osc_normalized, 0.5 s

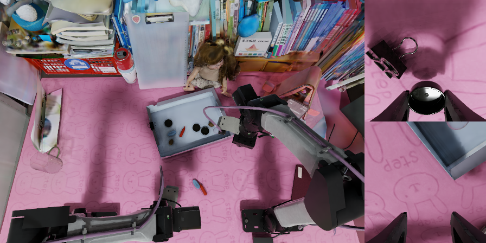R 269 -224 88, -3 -2 -100, 93 -36 -3, 42. L 16 44 28, 0 0 -100, -14 -99 0, 31. Camera 48 -6 822, 37 -1 -93, -2 -100 0

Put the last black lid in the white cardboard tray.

[-0.131, -0.265, -0.005, 0.000, -0.001, -0.074, 0.08, 0.000, -0.007, 0.073, -0.003, 0.000, 0.000, 0.59]
